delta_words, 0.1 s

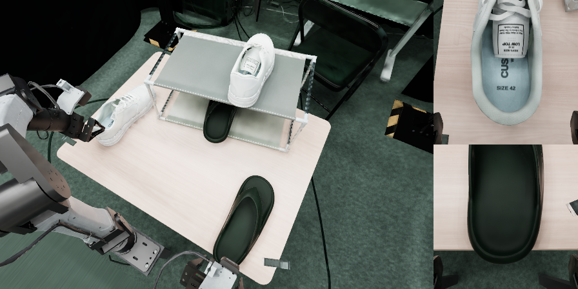R 9 640 -5, 35 70 62, 88 0 -48, 98. L -390 582 389, 23 84 50, 90 1 -44, 97. Camera 713, 0 88 47, 100 0 0

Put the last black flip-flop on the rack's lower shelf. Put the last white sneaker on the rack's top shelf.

R left 2 up 5 away 3 tipaway 3 tipright 2 L right 1 up 5 away 1 cw 1 tipright 2 open 1
